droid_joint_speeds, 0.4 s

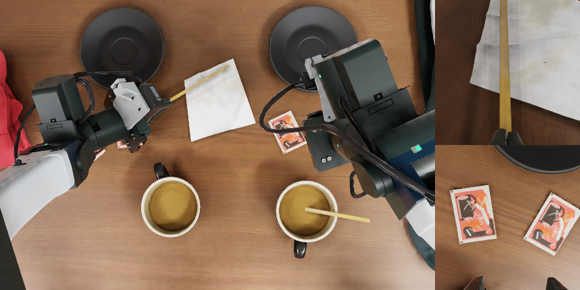R joints 25 101 82 -56 2 6, 347 -89 152, 24 7 -97, 32 -95 1, 34. L joints 8 120 51 11 51 51, 405 174 21, 45 -72 -53, -85 -53 1, 4. Camera 265 32 718, 10 7 -99, 1 -100 -6

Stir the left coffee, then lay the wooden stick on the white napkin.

[0.00, 0.00, 0.00, 0.00, 0.00, 0.00, 0.62, 0.00, 0.00, 0.01, -0.03, 0.00, 0.01, 1.00]
